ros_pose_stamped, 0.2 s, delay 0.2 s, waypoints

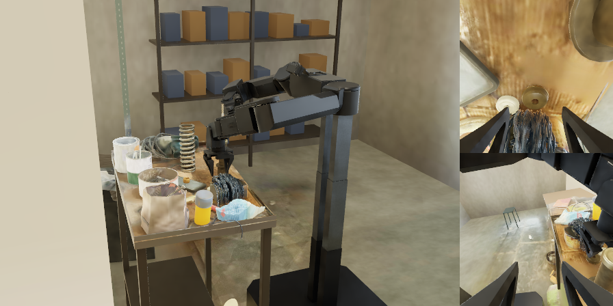R 281 -68 194, -1 98 -20, 99 -2 -14, 49. L 439 57 57, -1 9 -100, -100 -7 1, 58. Camera 975 1695 767, -31 -89 -34, -94 33 0
right_pose: {position: {x: 0.2812, y: -0.0675, z: 0.1939}, orientation: {x: -0.584, y: -0.508, z: -0.412, w: 0.481}}
right_gripper: {position: 0.0487}
left_pose: {position: {x: 0.4389, y: 0.0570, z: 0.0573}, orientation: {x: -0.730, y: 0.682, z: 0.034, w: 0.027}}
left_gripper: {position: 0.0581}

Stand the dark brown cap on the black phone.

right_pose: {position: {x: 0.2783, y: -0.0683, z: 0.1893}, orientation: {x: -0.589, y: -0.503, z: -0.406, w: 0.485}}
right_gripper: {position: 0.0496}
left_pose: {position: {x: 0.4420, y: 0.0592, z: 0.0553}, orientation: {x: -0.736, y: 0.676, z: 0.030, w: 0.028}}
left_gripper: {position: 0.0580}
